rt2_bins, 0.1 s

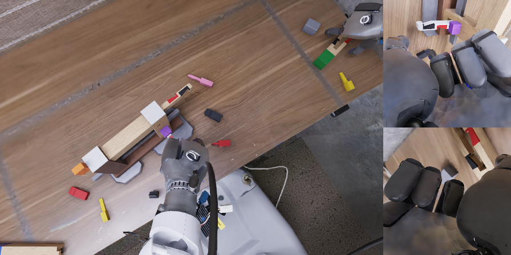R 490 -628 74, 8 -24 -97, -98 -18 -4, 69, tips -29 -125 240, -29 -202 240, -4 -138 138, 19 -142 130, 32 -145 124. L 425 -19 181, 12 14 -98, 87 -50 4, 37, tips -50 144 230, -48 188 230, -18 138 131, 4 142 127, 22 145 123. Camera 386 2 768, 18 -11 -98, -54 -84 0

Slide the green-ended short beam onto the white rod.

0 129 125 127 127 128 130 61 128 128 128 128 128 128 128 128 128 128 128 128 128 128 128 128 128 128 128 128 128 145 128 128 128 128 128 128 128 128 128 128 128 128 128 128 128
